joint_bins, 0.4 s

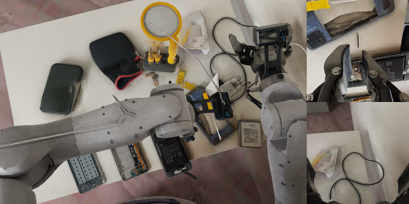R joints -80 -70 89 -117 -72 3 52, 563 -260 200, 97 10 -24, 11 -99 2, 126. L joints 21 -83 -5 -86 20 -6 -73, 365 -100 44, 4 -27 -96, -99 -16 1, 15. Camera 171 10 1084, 25 -1 -97, -6 -100 0

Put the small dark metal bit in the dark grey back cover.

128 128 128 128 128 128 128 255 126 120 132 136 127 127 123 28
